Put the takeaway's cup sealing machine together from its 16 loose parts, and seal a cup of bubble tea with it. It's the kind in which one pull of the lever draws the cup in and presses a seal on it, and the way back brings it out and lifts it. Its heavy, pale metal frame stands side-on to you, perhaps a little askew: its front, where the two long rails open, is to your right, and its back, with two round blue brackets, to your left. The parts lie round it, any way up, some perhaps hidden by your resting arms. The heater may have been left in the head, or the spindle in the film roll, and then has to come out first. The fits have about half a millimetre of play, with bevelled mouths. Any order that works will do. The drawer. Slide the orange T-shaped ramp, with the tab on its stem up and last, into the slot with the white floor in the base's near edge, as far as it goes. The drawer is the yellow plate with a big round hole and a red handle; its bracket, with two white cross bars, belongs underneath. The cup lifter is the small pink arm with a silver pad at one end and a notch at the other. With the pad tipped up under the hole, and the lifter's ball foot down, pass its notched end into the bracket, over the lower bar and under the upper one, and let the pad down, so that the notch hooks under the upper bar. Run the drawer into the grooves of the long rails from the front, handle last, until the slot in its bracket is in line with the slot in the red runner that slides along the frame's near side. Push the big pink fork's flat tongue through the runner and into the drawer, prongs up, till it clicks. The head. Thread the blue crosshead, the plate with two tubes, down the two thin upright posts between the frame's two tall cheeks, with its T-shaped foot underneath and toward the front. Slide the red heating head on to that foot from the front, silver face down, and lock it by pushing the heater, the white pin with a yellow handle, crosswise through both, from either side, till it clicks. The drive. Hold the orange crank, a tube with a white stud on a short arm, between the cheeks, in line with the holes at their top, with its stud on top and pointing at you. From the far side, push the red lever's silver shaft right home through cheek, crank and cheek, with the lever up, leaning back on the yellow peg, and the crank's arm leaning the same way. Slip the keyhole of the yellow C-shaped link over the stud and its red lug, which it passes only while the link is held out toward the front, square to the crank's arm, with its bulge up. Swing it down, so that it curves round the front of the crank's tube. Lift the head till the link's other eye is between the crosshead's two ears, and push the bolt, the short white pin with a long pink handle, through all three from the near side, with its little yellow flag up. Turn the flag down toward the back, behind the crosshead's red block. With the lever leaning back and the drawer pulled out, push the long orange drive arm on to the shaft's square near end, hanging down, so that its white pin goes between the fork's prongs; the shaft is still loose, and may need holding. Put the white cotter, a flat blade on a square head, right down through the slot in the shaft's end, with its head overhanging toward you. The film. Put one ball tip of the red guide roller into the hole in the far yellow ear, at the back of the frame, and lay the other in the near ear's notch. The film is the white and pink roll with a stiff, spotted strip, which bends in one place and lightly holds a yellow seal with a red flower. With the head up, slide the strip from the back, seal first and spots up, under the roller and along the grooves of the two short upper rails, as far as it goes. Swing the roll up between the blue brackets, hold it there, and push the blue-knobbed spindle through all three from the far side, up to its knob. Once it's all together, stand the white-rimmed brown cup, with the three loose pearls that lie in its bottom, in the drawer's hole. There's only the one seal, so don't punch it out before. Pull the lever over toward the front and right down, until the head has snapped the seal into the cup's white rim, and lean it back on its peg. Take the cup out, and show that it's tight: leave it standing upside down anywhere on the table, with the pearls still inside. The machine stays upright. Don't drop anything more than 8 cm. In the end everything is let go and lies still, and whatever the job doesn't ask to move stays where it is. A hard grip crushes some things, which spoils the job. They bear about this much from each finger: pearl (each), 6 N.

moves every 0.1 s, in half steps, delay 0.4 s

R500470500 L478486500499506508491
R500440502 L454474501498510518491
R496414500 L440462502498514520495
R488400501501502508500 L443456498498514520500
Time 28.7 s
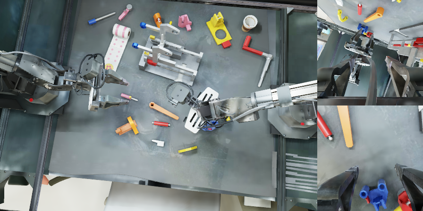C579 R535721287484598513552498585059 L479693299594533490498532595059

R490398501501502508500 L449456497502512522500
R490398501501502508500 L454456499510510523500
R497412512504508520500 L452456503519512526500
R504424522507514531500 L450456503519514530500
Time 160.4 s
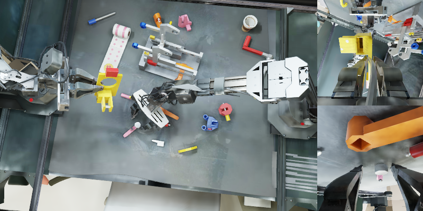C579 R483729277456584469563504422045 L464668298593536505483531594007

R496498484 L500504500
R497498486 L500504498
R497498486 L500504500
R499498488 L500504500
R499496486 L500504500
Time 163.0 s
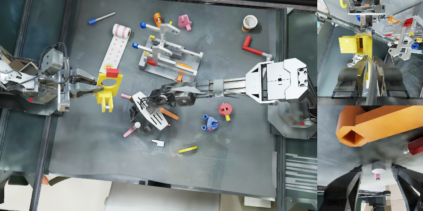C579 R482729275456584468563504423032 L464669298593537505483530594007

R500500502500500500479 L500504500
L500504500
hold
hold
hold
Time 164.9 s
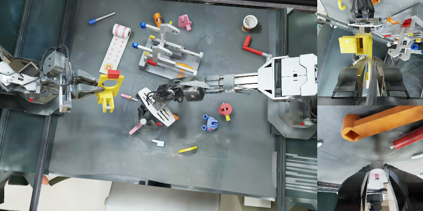C579 R491722280457585468565503424021 L466671297592539508482523596007

R554474495510496499490 L523486490518498498495
R555474490516494496490 L525484489520498500495
R567474487526492495490 L533484489526496499495
R561474488526490497490 L531484489524496500495
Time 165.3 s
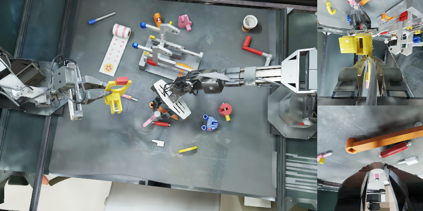C579 R504718284457586472564508424021 L471672295591539517480504598007

R559474486532486497490 L535486486530496499495
R561474490538486494490 L541486484536494500495
R559472490543484492490 L546484479540494500495
R555476490545482491490 L548484479540494500495
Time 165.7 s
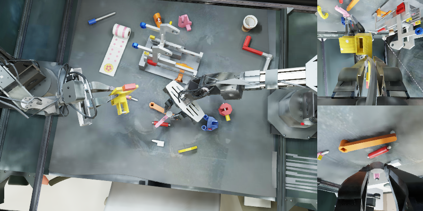C579 R514713282459589481567515427021 L475672293590538524479489597007

R550478493545482491490 L548484481540494500495
R544478496545482491490 L548482481540494500495
R540480496545484491490 L549482483542492500495
R538482496545484491490 L549482485540492500495
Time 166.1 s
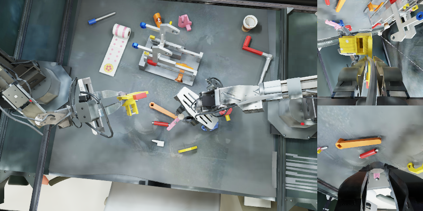C579 R523708279464593499572528437021 L483672290588533535477464590007

R534482497545484491490 L547482487540492500495
R532480497547484491490 L549482489540492500495
R528478497548484493490 L549480491540490498495
R522478496546484493490 L549478491538490498495
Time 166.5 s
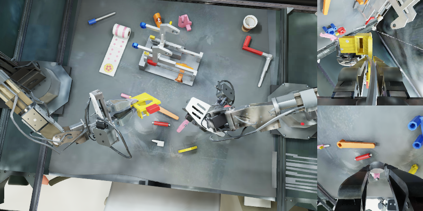C579 R530704278466592520579539452021 L491673285586524544478439576007

R518478496546486493490 L547478491538490498495
R514478497548486493490 L547478491538490498495
R512478495548486493490 L530476499524492496495
R509480493547486491490 L515474505505496493495
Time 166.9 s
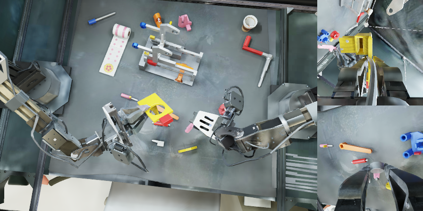C579 R535701276467585540584546471021 L499673282584513552479419555007

R507478493548486493490 L505474510497496492495
R505478493548486493490 L503474512495496492495
R503476492548486493490 L501476512493496495495
R503476490548486493490 L501476512493496495495
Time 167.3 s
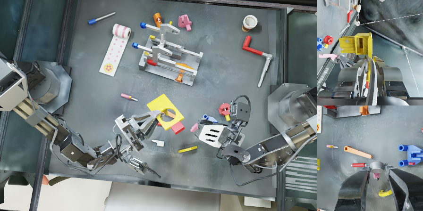C579 R538697275467574559588547490021 L505674279583504555480410538007

R501474490548486493490 L501474512493496493495
R499474488548486493490 L501474512493496495495
R495474486548486493490 L501476512493496495495
R495472486548486493490 L501474512493496495495
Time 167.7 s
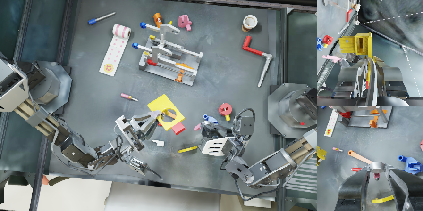C579 R540694273464558573589544509021 L505674279583504555480409537007

R490470483548486493490 L501474512493496495495
R490470481548486493490 L501474512493496493495
R486468479548486495490 L501476514493496493495
R484466478548484495490 L501476514493496493495
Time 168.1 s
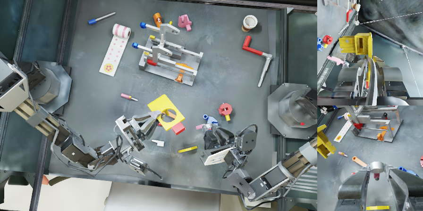C579 R540690271460539583590535527021 L505674279583504555480409537007

R477462474546484495490 L501476514493496493495
R475462474546486495490 L501476512493496495495
R464454465546486497490 L499476512493496495495
R454450458546486497490 L499476514493496495495
